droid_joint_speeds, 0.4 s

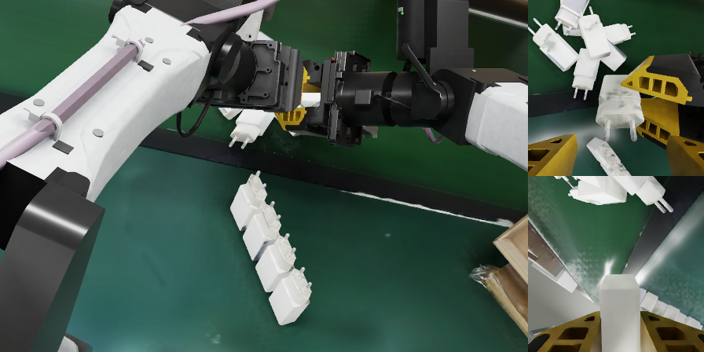R joints 19 92 60 -19 -33 101, 354 9 141, 33 70 -64, -84 -11 -54, 20. L joints -18 73 57 -33 17 -22, 317 57 191, 52 -46 -72, -18 -88 44, 56. Camera -173 159 704, 58 -18 -79, 6 -96 27

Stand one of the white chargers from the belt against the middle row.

[0.00, 0.00, 0.00, 0.00, 0.00, 0.00, 1.00, -0.03, 0.06, -0.02, 0.09, -0.02, -0.02, 0.40]
